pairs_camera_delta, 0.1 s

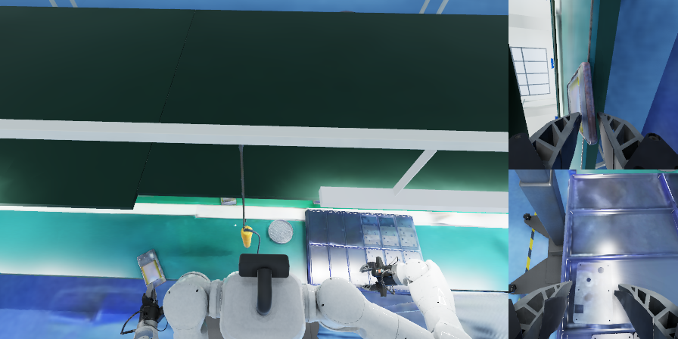R 462 462 1133, -54 38 75, 12 -85 52, 54. L -441 506 1154, -19 -57 80, 6 81 59, 17. Camera 1244, 0 -57 -82

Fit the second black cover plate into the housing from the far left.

R: position x=+0 y=+0 z=+0 | L: position x=+0 y=-30 z=-36 rotation rx=+4.4 ry=-0.2 rz=+0.1 grip=-17
